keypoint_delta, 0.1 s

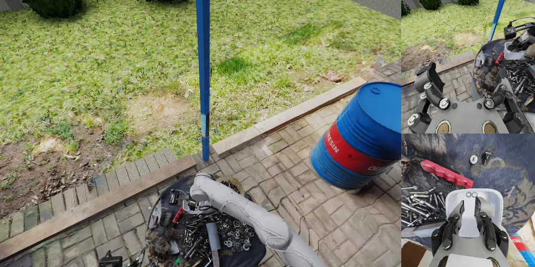R -49 1067 359, -24 97 2, 10 0 99, 23. L -286 922 136, -10 28 96, 99 0 10, 121. Camera 1115, 0 79 61, 100 0 0

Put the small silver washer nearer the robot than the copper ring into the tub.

R505466499501500506502500497
